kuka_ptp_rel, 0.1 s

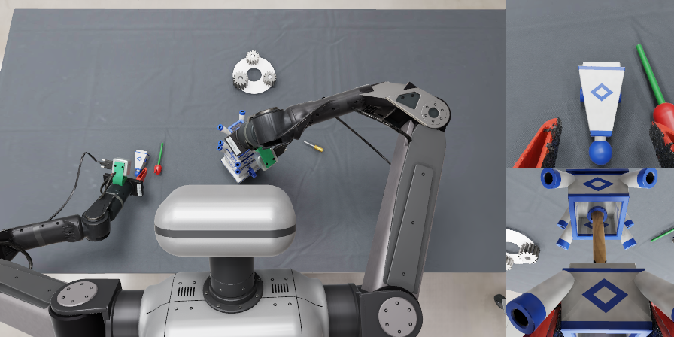R joints 49 160 -53 -17 -80 -106, 403 -13 266, 34 25 -91, -59 81 1, 44. L joints 9 114 -48 106 56 -90, 387 301 46, 78 -19 -60, -23 -97 1, 54. Camera 30 -19 1142, 31 -2 -95, -3 -100 1

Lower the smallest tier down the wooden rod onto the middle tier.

R: PTP_REL {A1 -0.15, A2 0.00, A3 0.07, A4 -0.18, A5 -0.07, A6 0.03}
R: GRIP(0.0)
L: GRIP(53.2)
